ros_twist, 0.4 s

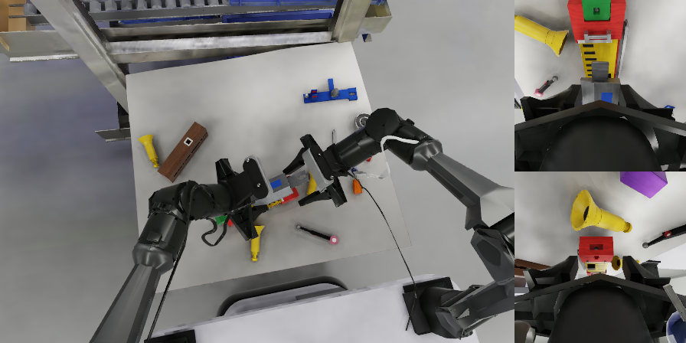R 306 -38 54, -18 71 -68, -97 -24 1, 63. L 293 56 84, 11 -56 -82, 98 19 0, 44. Camera 161 84 750, 27 -6 -96, -19 -98 1

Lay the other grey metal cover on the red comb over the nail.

right_twist: {linear: {x: 0.001, y: -0.007, z: -0.004}, angular: {x: -0.03, y: 0.00, z: -0.02}}
right_gripper: {position: 0.062}
left_twist: {linear: {x: 0.000, y: 0.000, z: 0.000}, angular: {x: 0.00, y: 0.00, z: 0.00}}
left_gripper: {position: 0.000}
